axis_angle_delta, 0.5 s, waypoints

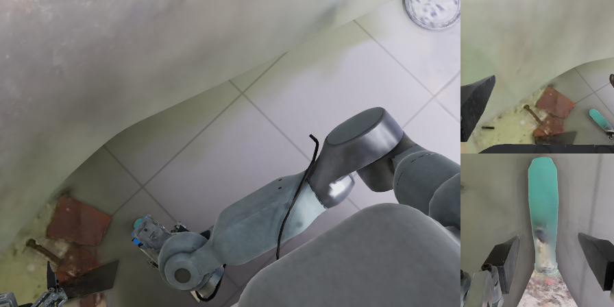R 251 136 31, 24 10 -96, 38 -93 0, 58. L 296 335 393, 77 -20 -60, -27 -96 -3, 101. Camera 115 60 1445, 16 -9 -98, -51 -86 0

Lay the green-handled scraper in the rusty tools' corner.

right position: -0.9 -1.6 6.7; rotation: 0.89 -0.06 0.45 0.4; gripper: 5.9
